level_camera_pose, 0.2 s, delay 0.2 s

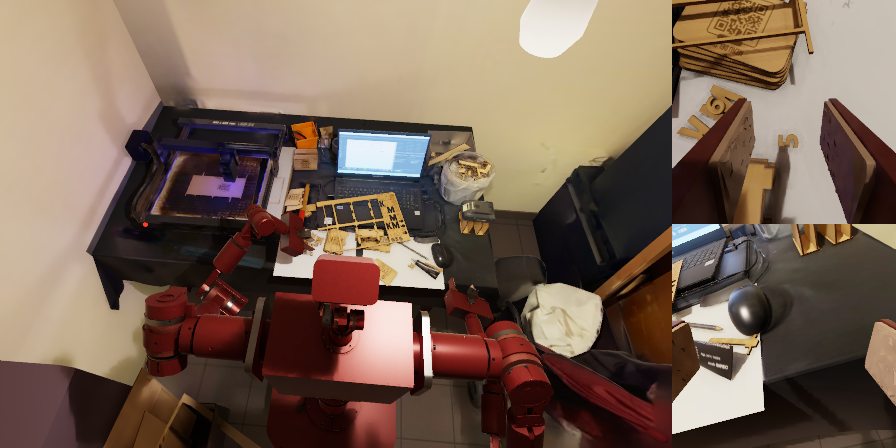R 460 1191 487, 8 39 92, 94 29 -20, 74. L -76 1191 647, 58 81 5, 6 2 -100, 29. Camera 1268, 1 85 53, 100 -2 0
R615798372508539592594529480074 L481798412558581505506502400029

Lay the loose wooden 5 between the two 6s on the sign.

L482804412557582500500500400027
